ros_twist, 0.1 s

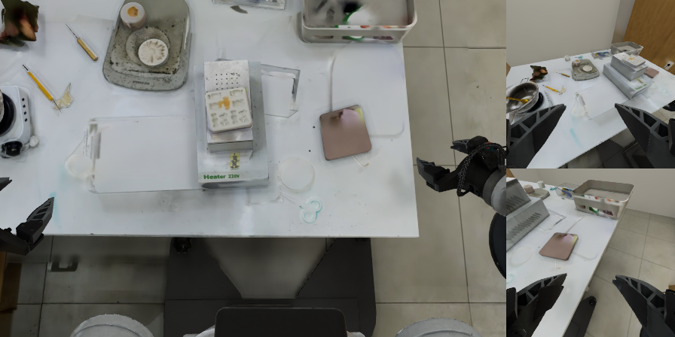R 376 -341 103, 59 35 -73, 45 -89 -6, 79. L 259 402 247, 74 -33 -58, -40 -92 1, 79. Camera 93 26 1042, 26 0 -97, 1 -100 0

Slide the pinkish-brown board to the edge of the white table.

right_twist: {linear: {x: 0.069, y: -0.018, z: 0.006}, angular: {x: -0.02, y: 0.31, z: -0.02}}
right_gripper: {position: 0.079}
left_twist: {linear: {x: 0.000, y: 0.000, z: 0.000}, angular: {x: 0.00, y: 0.00, z: 0.00}}
left_gripper: {position: 0.079}
